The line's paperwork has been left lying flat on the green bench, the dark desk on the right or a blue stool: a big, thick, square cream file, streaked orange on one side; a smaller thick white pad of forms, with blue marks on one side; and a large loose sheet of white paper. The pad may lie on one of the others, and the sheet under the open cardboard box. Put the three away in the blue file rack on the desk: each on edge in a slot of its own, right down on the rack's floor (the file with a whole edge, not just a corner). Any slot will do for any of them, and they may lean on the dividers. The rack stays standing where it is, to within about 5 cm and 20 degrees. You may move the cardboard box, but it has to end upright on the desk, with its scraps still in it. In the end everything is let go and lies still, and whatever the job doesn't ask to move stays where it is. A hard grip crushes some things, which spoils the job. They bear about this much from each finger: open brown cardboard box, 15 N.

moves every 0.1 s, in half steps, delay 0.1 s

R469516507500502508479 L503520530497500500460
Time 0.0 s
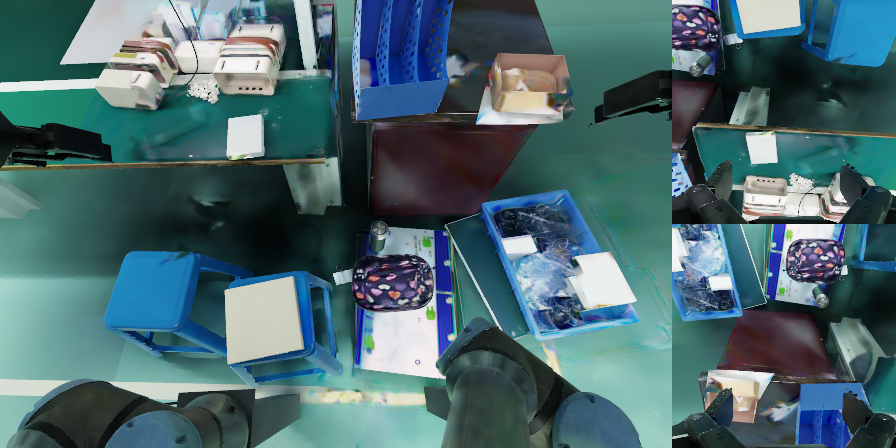C565 R586590328497589546400499495087 L404590319498588547400500496087

R440534513504504517479 L505538559494500500460
R399554522504504528479 L509564597490498499460
R385562525506506532493 L509574611490498499471
R371568528504506537500 L511580624490498499488
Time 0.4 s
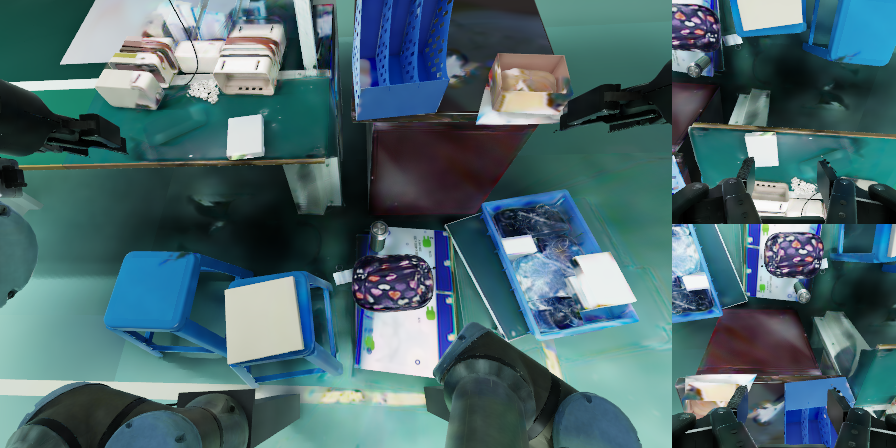C565 R574597331487587548401487497067 L405598331498590544400500495050

R372570527506506535500 L511578624490498499494
R372568527506506535500 L511578624489498498500
R372568527504506534500 L510578623487498499500
R372568527503506535500 L511580624489498501500
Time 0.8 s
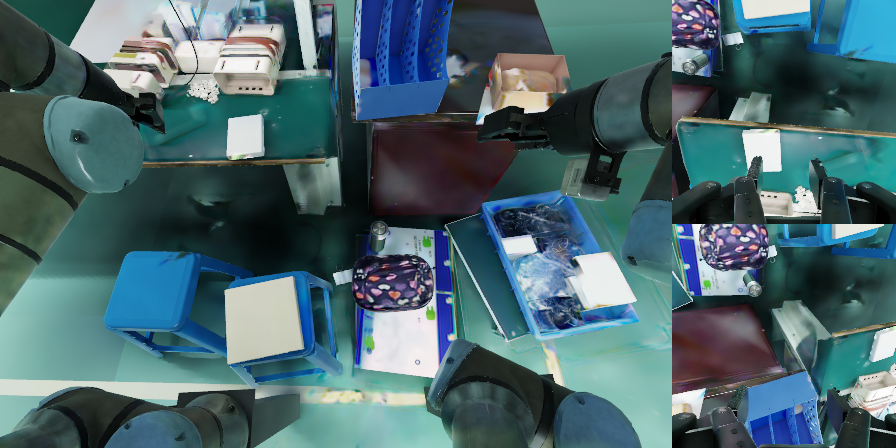C565 R550610336471580552406465500066 L407613354498593537400500494041

R372568527503506535500 L511578624489498501500
R372570527504506537500 L510580626490498499500
R372568527504506537500 L508578624489498498500
R372570527504506537500 L511580624489498498500
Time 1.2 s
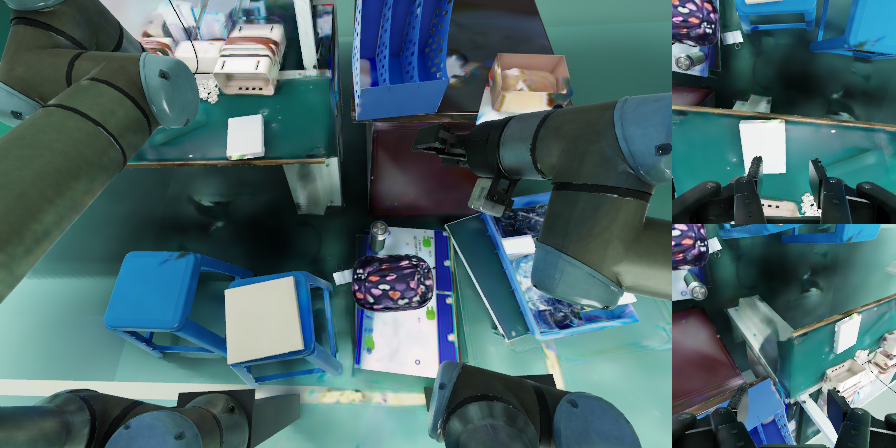C565 R527622341456570555416445503066 L409628377498595530400500493041

R372568527504506537500 L511580624489498498500
R372570524503506535500 L511582624489498501500
R372570524503506535500 L510582623489498501500
R374570525504506534500 L510580623489498501500
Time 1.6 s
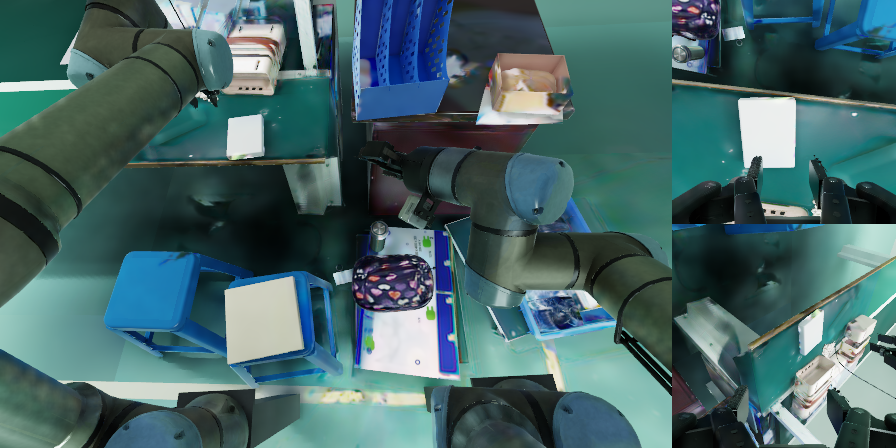C565 R503635346443557559431427504066 L411642400498597524400500491041

R375572527506506535500 L510582623489498498500
R377570528504506534500 L510582623489498498500
R377570528503506535500 L510582623489498498500
R374568528503506535500 L508594610489498501500
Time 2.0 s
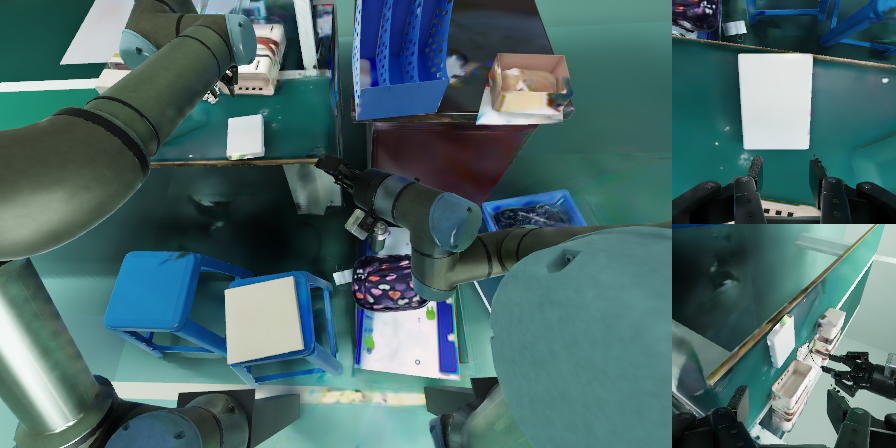C565 R480648351434541563449414503066 L413657423499599517400500490041

R374570528504508537500 L507608599490498499500
R374570528506508535500 L504604558494498500500
R377570528504508534500 L503588530
R377568528504506534500 L500548506
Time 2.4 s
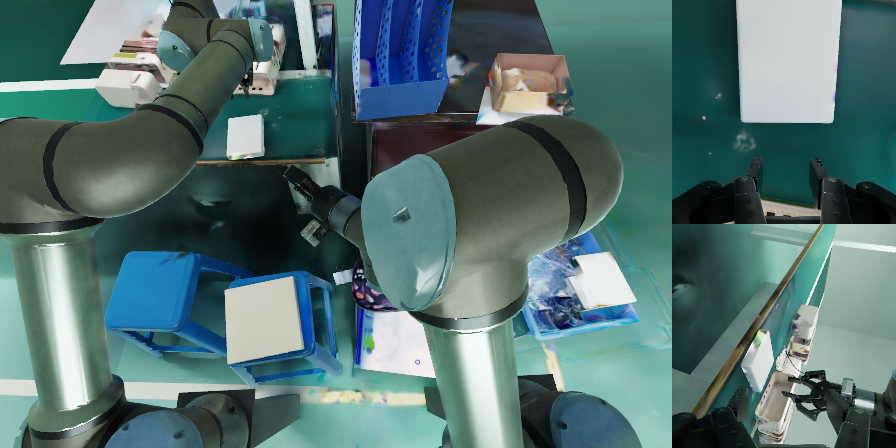C565 R457660356430523567470404502066 L415675438499599512401500489041

R377568528503506535500 L500522503
R384574538504506534500
R392580547504506531500
R426580560502504521500
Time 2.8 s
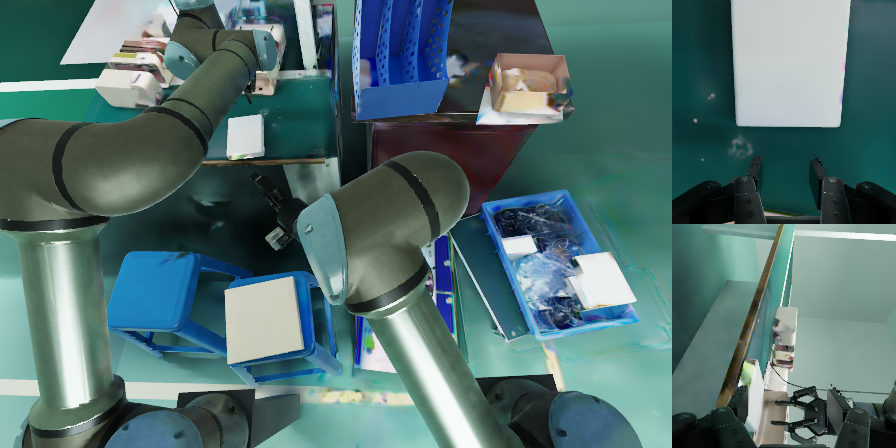C565 R435673363429506571492400500066 L415679439499599512401500489041

R452574564501502514500
R481558559500502506500
R491544549
R498522526
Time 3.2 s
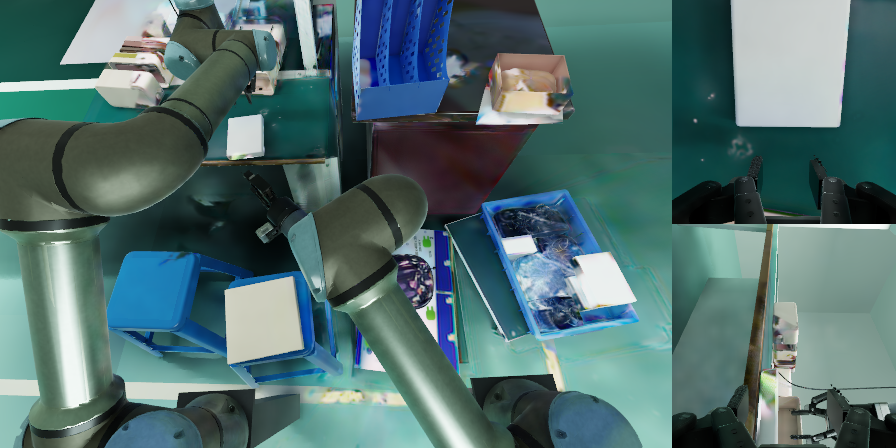C565 R426685374430499572500400499066 L415679439499599512401500489041

R501510511
hold
hold
R494506516 L499526499
R487508535 L497554494
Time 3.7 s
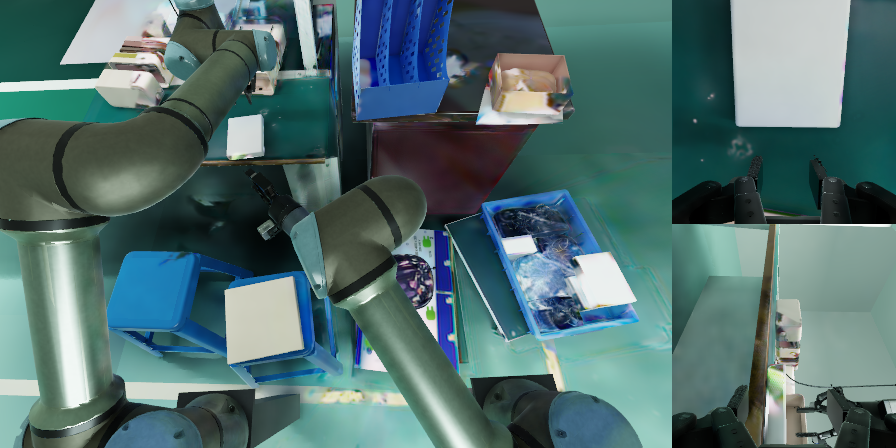C565 R426687376431499572500400499066 L415679439499599512401500489041

R480512555 L497568492
R474512561500498500500 L497562492
R473510554 L499538486
R474506541 L502520480
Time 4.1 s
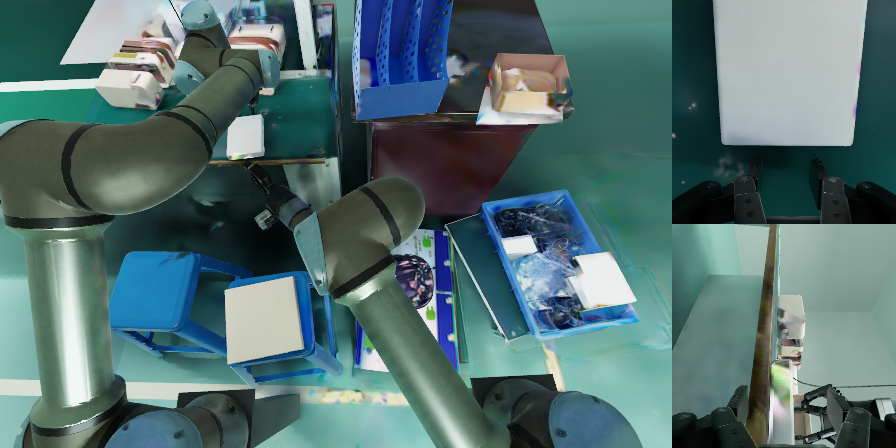C565 R422689385430499572501400499066 L414690438499599512401500489041

R480502525 L503500476
R484500518 L505488480
R492500509 L503486479
R496502504 L505486477
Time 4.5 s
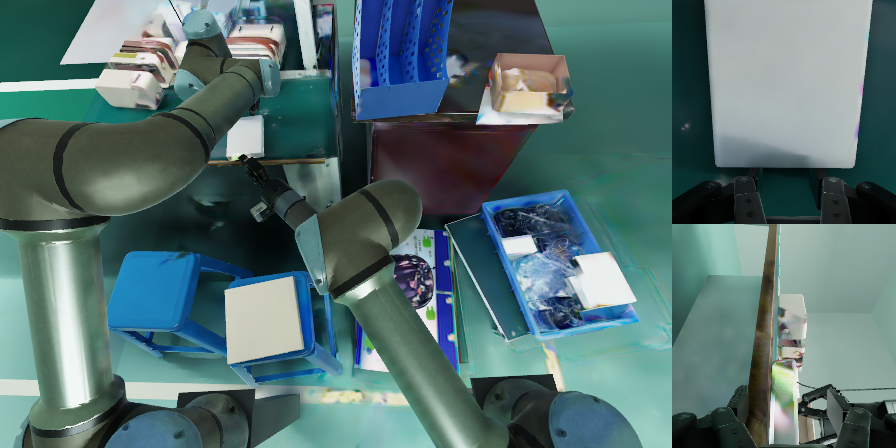C565 R419689390430499571501400499066 L414691434499599511401500489041

L506486467
L507488460
L506488454
L507488457
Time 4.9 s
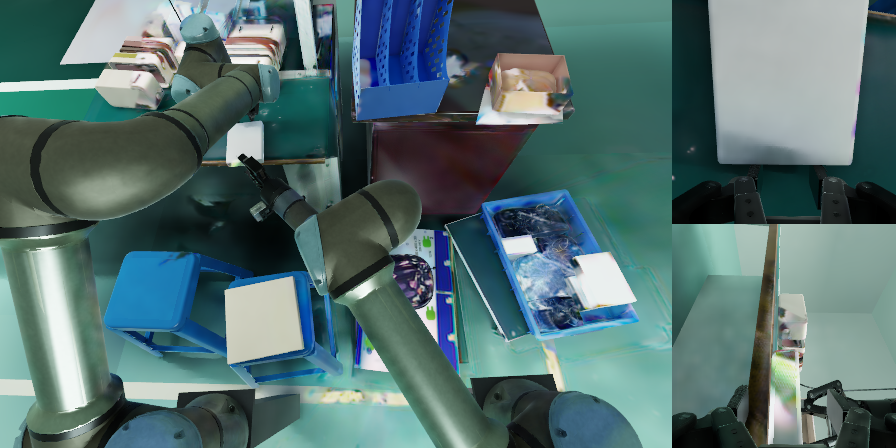C565 R418689390430499571501400499066 L415690427499599511401500489041

L505490464
L506490473
L505492486
L503494494
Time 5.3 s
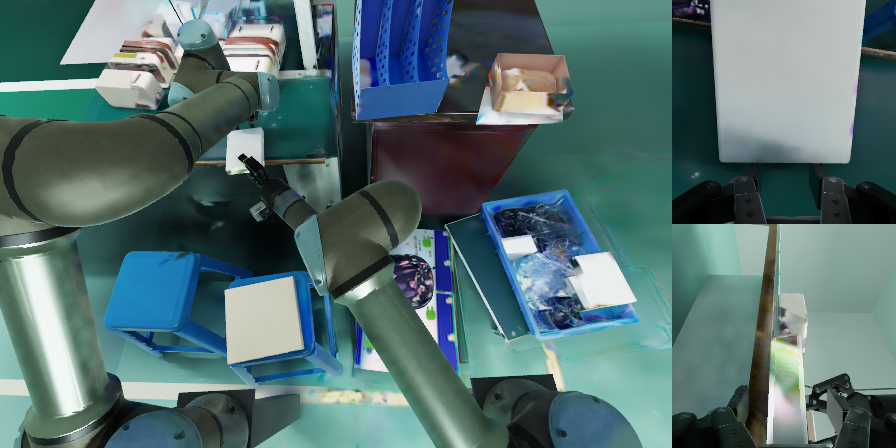C565 R418690390430499571500400499066 L416689421499599511401500489041

L500496500
L500496500
L500496500
L500496500
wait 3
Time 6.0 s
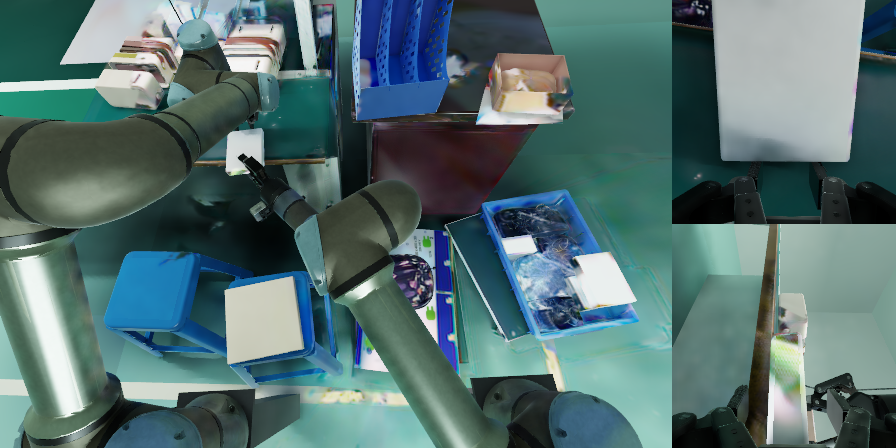C565 R418690390430499571500400499066 L416689421499599512401500489041

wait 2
R500498500500500500460 L500494508
R500498500500500500460 L499488518
R500498500500500500460 L494448530
R500498500500500500460 L489418530
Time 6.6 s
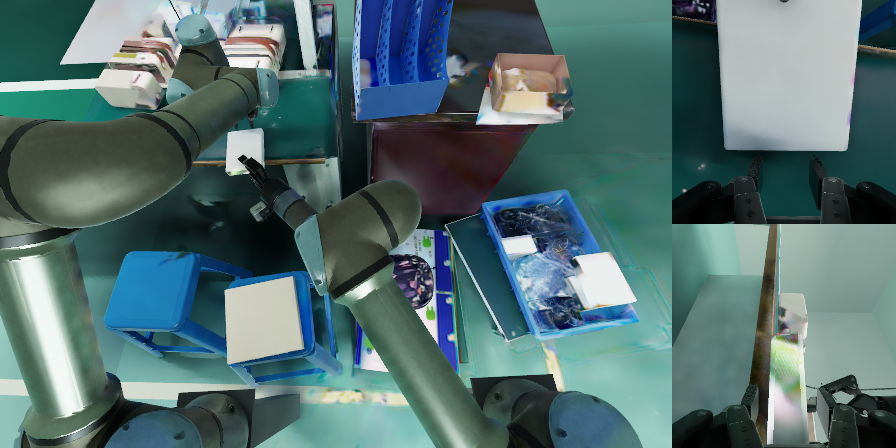C565 R418690390430499571500400499043 L416686423499599512401500489041

R500496500500500500464 L448410515
R500496500500500500473 L409424498
R500470497500500500473 L377446483
R500444492501500501473 L373450482
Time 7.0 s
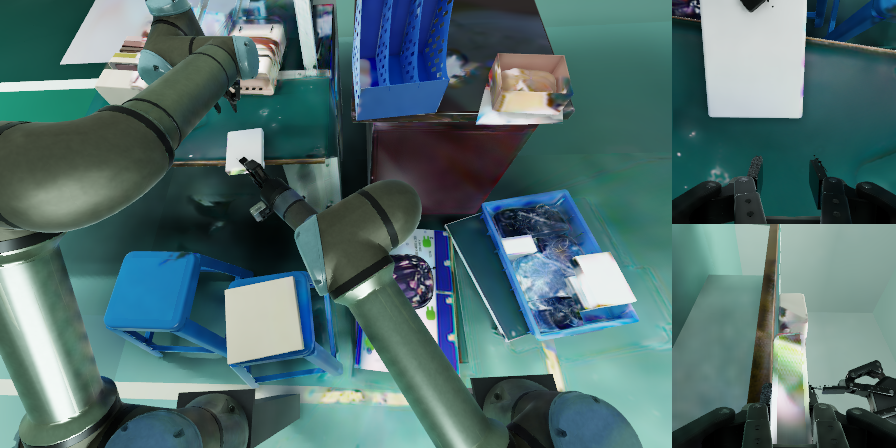C565 R418689390430500571500400500027 L405672425499599511401500489041

R507410490497502500490 L372454480
R514398488494504500490 L370454479
R548396501476516500490 L396464483
R578408509463526499490 L417472487
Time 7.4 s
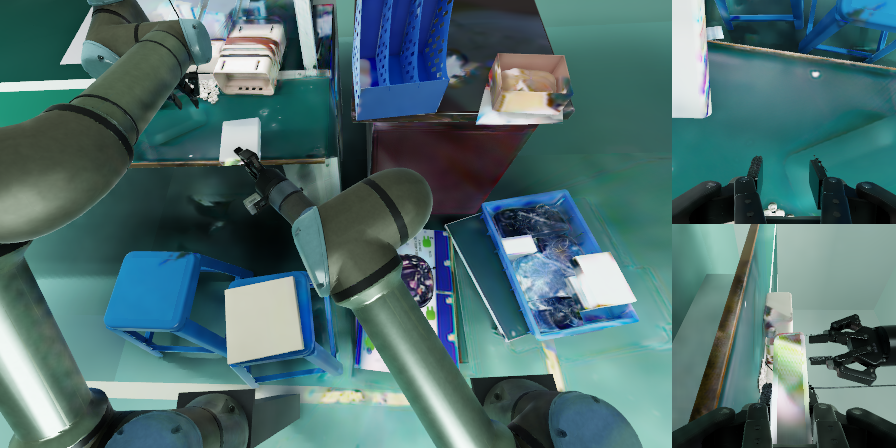C565 R420674389431502573500400503027 L381664421499599511401500489041

R606424521450536501490 L460484496
R610434525451538504490 L483492498
R613442528449538508490
R616442527448538509490
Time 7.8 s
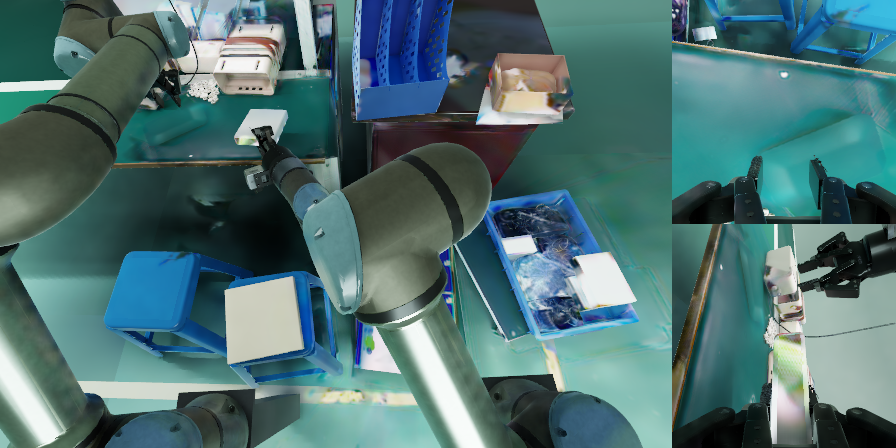C565 R438661392448525582505406532027 L373661420499599512401500489041

R620442526450540514490
R623442526453542516490
R626444528456542519490
R627446530456542522490
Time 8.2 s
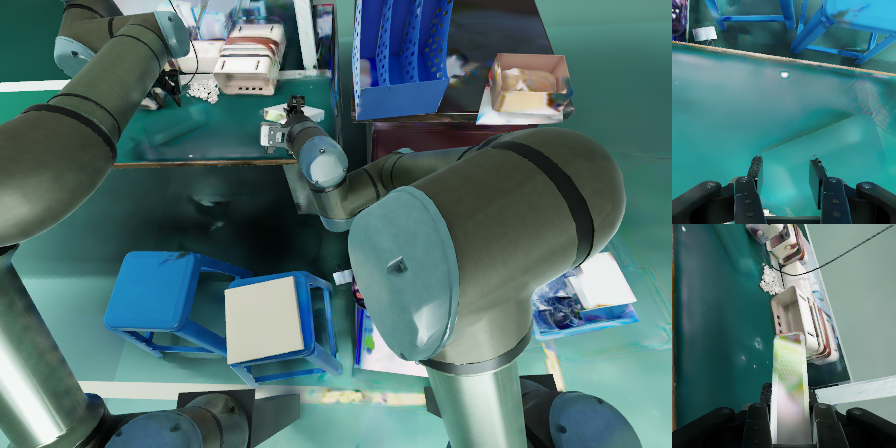C565 R460651397466548581524421557027 L374661420499599512401500489041

R631446528459544524490
R631446528462546527490
R634448528466546528490
R634448531467546530490
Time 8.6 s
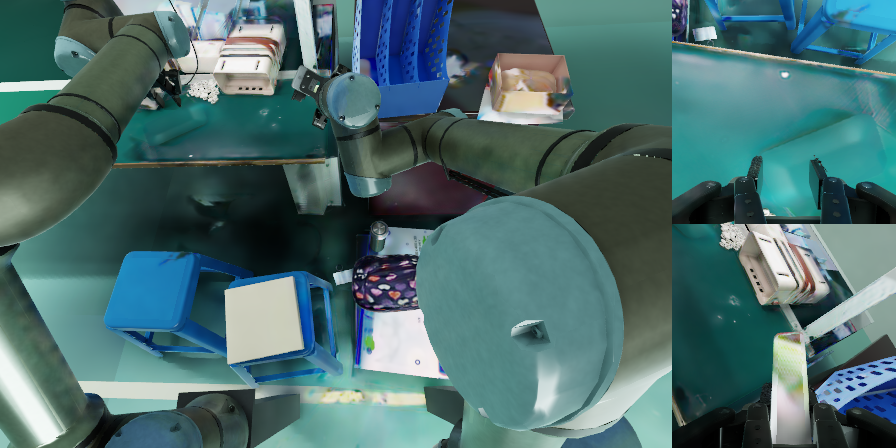C565 R485642402480565573552444564027 L374661420499599512401500489041

R637450531473546532490
R637450531476548532490
R639454532480548531490
R639454532483548530490
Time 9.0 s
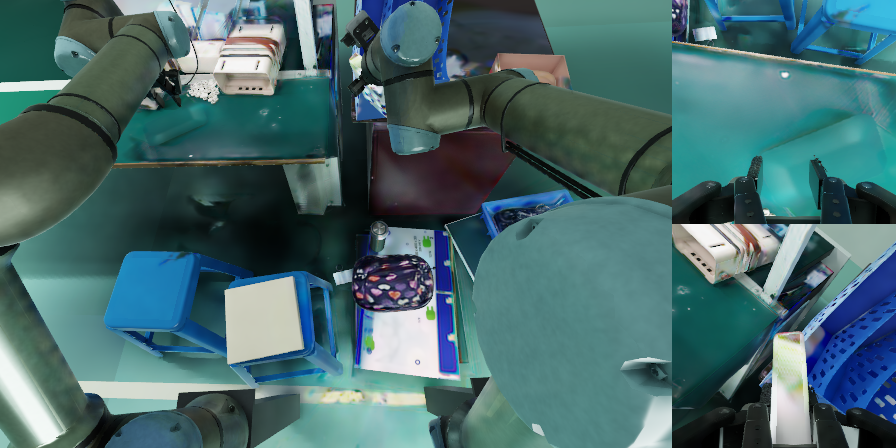C565 R510634407487574565579468552027 L374661420499599512401500489041

R639460532487548529490
R639460532490548529490
R640462533494548527490
R640464533497548527490
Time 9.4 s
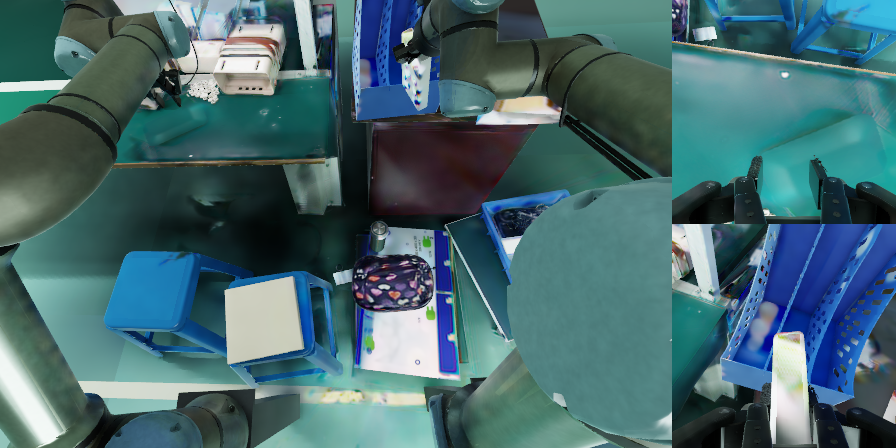C565 R536627413493578562596487527027 L374661420499599512401500489041

R614472526497540521490
R589476522498530517490
R544486511500514508490
R519492506502506504490
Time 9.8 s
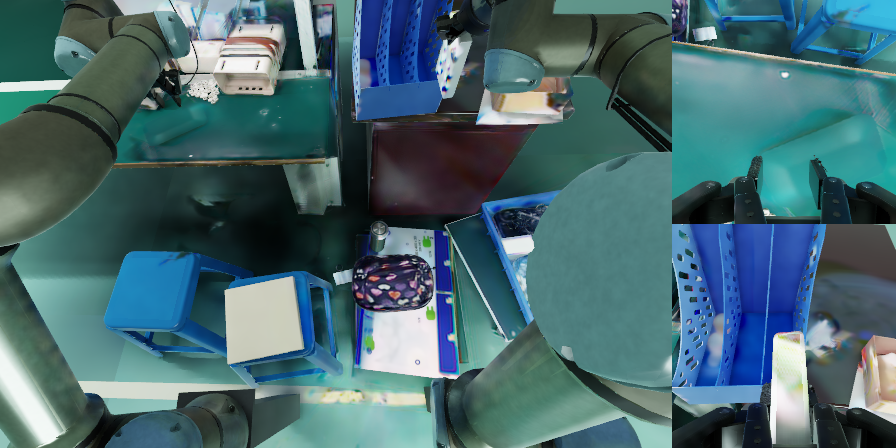C565 R556623417498579561600500504027 L374661420499599512401500489041

hold
hold
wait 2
R497502527
R497506554
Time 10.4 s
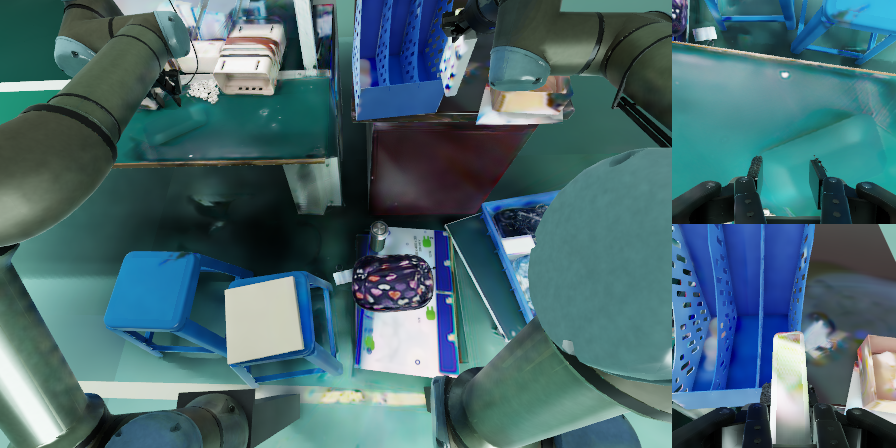C565 R557622418498579562600501502027 L374661420499599512401500489041

R497516586
R497520598
R496524608
R496526608
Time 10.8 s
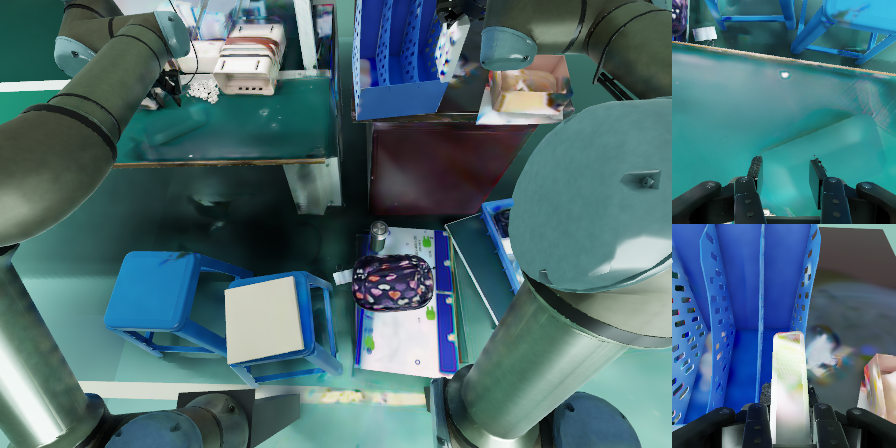C565 R556624433497578562600501502027 L374661420499599512401500489041

R496546596
R495562582
R494582551
R494586533
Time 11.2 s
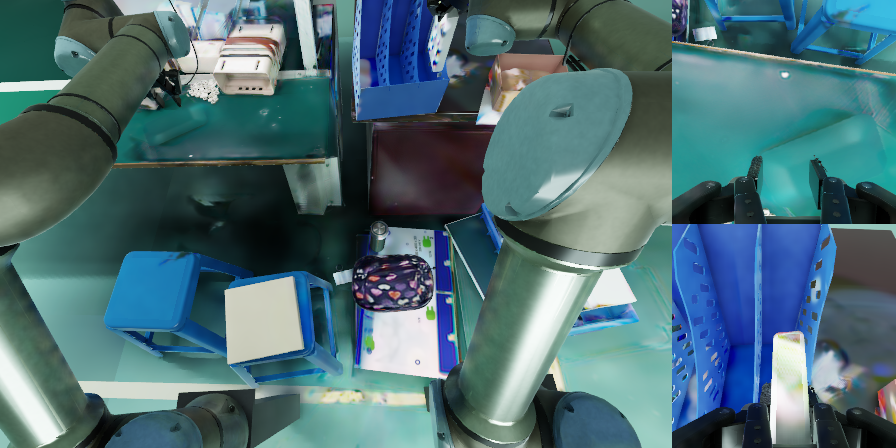C565 R555632450497578562600501502027 L374661420499599512401500489041

R493594510
R493598505
R493596499
R496596499
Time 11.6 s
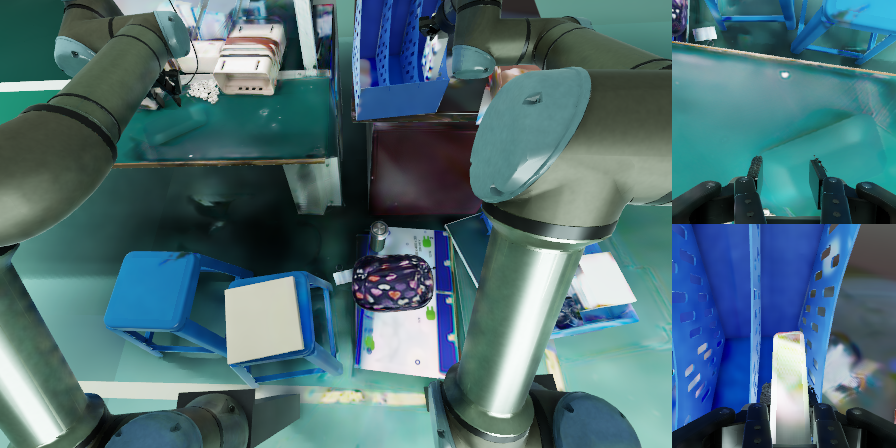C565 R553648453497578562600501502027 L374661420499599512401500489041

R496576499
R497558497
R499536499
R500532497
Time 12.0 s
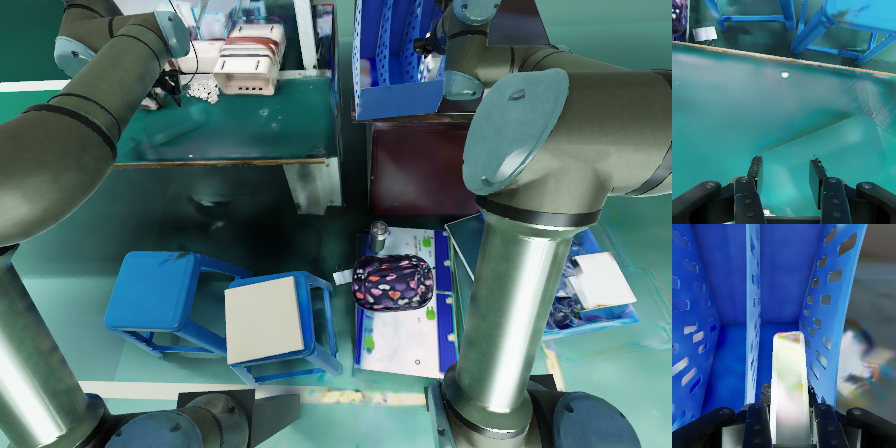C565 R552660453497578562600501502027 L374661420499599512401500489041

R501520499
R501514499
R501506499
R501506499
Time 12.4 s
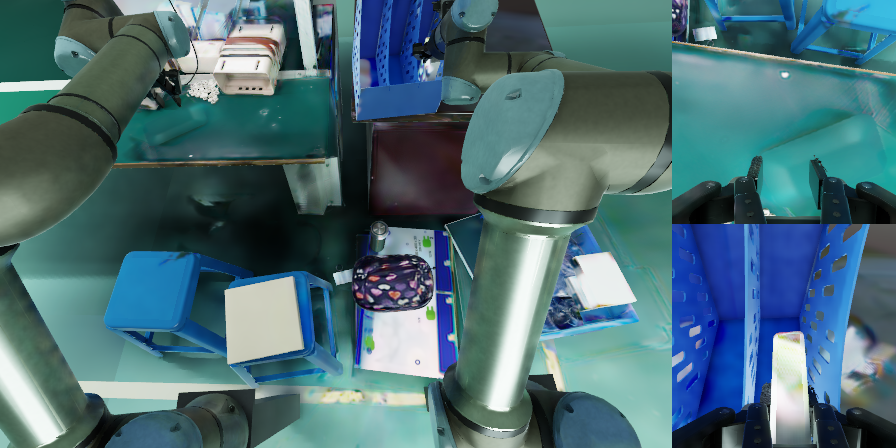C565 R552663453497578562600501502027 L374661420499599512401500489041

hold
hold
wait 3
R500500500500500500514 L493506466499510499466
R500498500500500500512 L484510431497522497466
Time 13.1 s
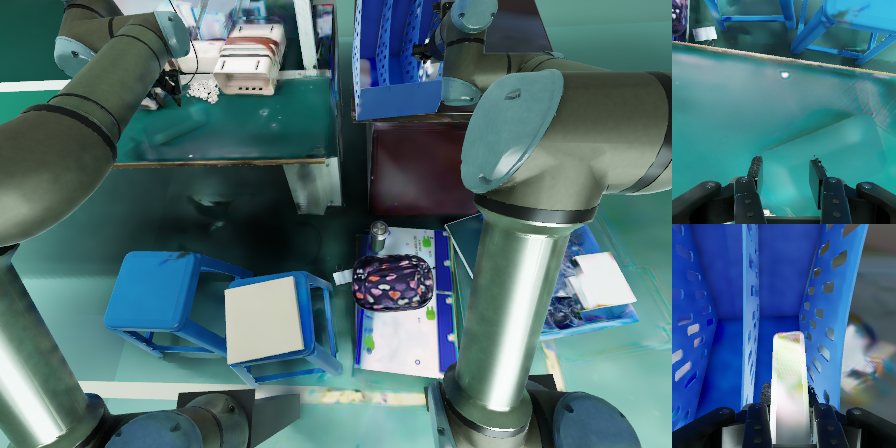C565 R552663453498579562600501502027 L374661419499599511401500490041

R500498497500500500512 L474514387495536493467
R500498497500500500507 L470516370497542492483
R501478482 L468520354497546492500
R501454469 L468520357497546492500
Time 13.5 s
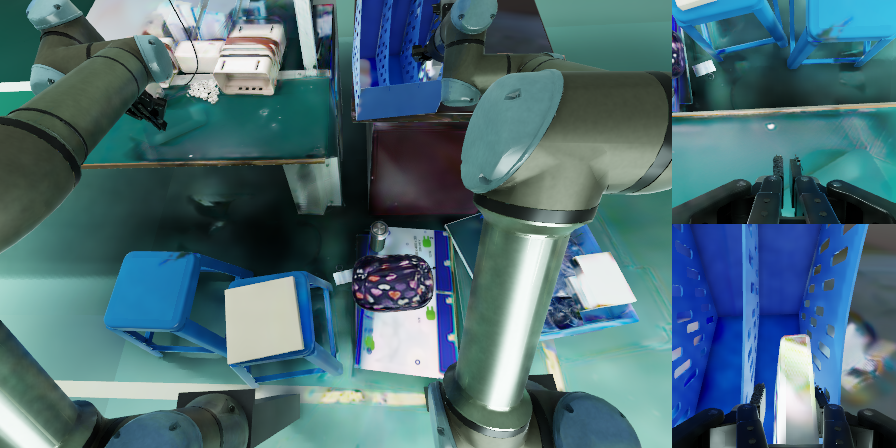C565 R552664452498579562600501502039 L369664399505600508401504512007

R502432439 L471526357497546492500
R504428422 L475532358497546492500
R504436389 L482544359497544492500
R504452368 L487550363495544493500
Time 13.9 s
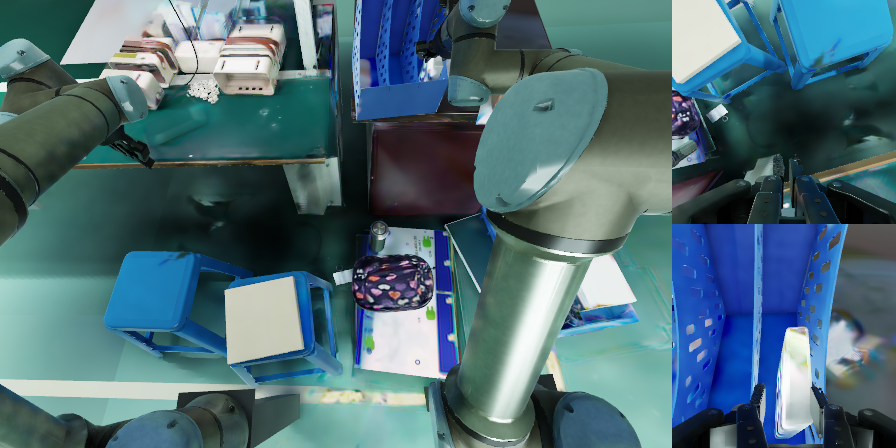C565 R553653440498579562600501502039 L364670373512599503409510540007

R495466354500492500531 L494564367495542493500
R485472356501484499531 L498572371498540493500
R457490366501460499531 L507584377498538493500
R436506374501440499519 L510588382498536493500
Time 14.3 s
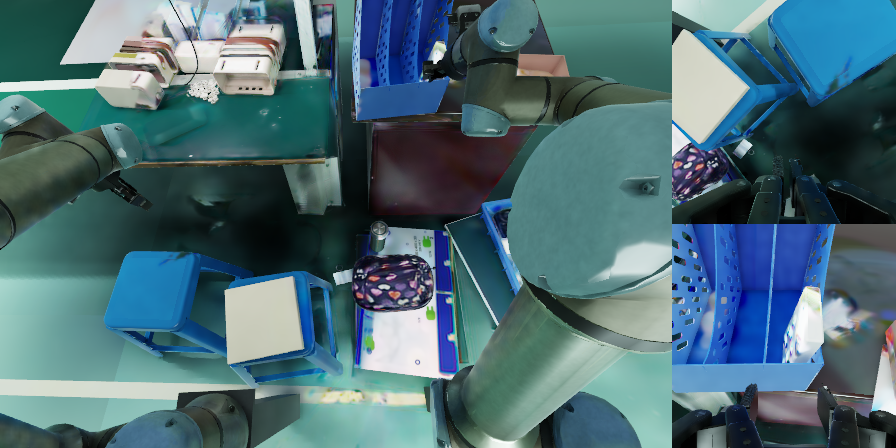C565 R551648415494579561600501509058 L364682348517599497424515563007

R421520385500426500507 L519598390497534494500
R419522390500424500500 L521602394497532494500
R419528396503424497500 L527610400497530494500
R420532397504424496500 L525612401497530494500
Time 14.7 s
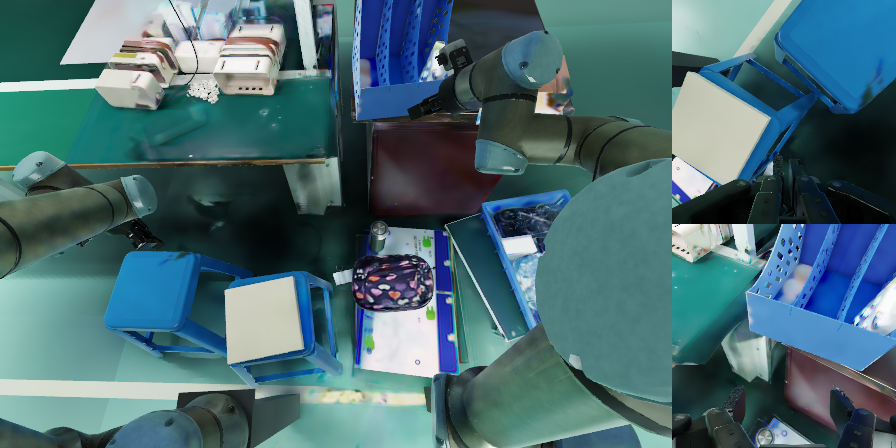C565 R537652393468579553586500552071 L367700328519598492440519578007

R425538401508424494500 L527612403497530494500
R426542403508424494500 L527612400497530494500
R431548407514424494500 L527612400497530494500
R431554407517426494500 L527612400497530494500
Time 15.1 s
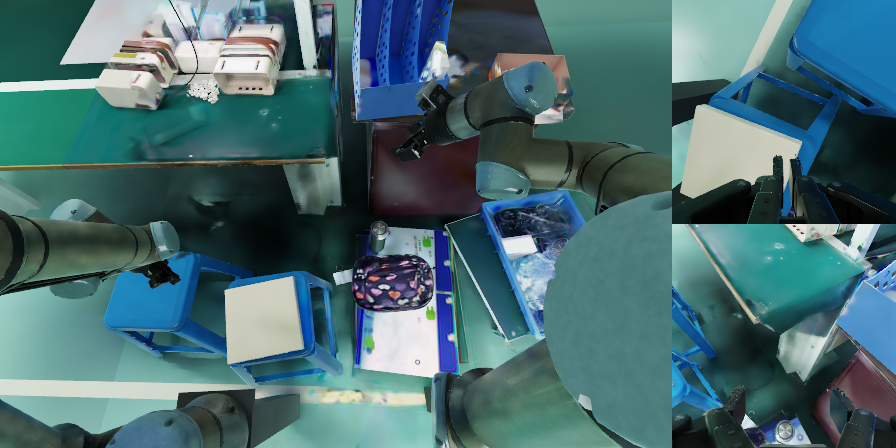C565 R523659375450579536551494586071 L372720310521597486456522587007

R436560409521426495500 L525612401496530496500
R439566412522426496500 L528610401496530496500
R444572419527428497500 L537618418497526497500
R444576422530430500500 L545624433498522496500
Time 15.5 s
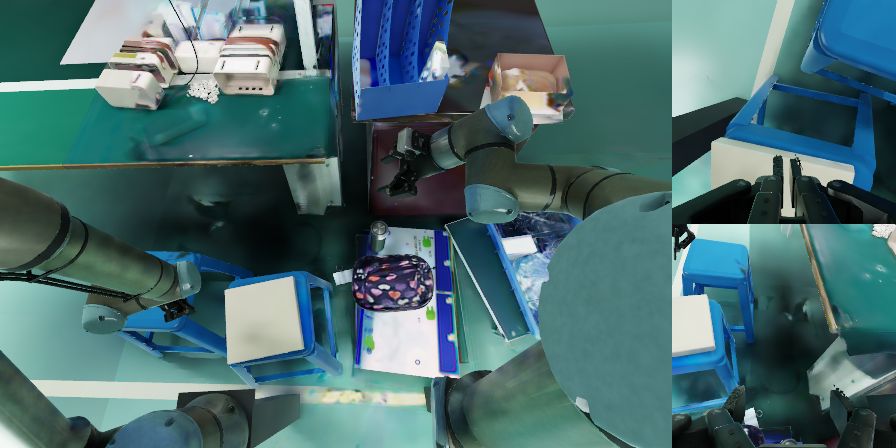C565 R512671358439577519506480598071 L377741293520596481474524594007

R449582426533432506500 L544606464500512497500
R453584427534430510500 L537582483
R459590432535432515500 L523542499
R460594437535434518500 L510518498
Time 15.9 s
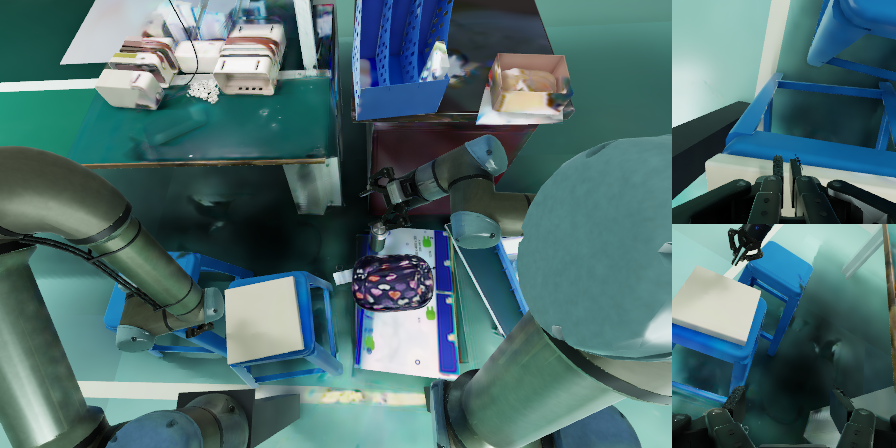C565 R503686345431572506465460585071 L384758287520596479482525595007

R465598441535438524500
R468600443535438530500
R472604447533440535500
R474606452532442540500
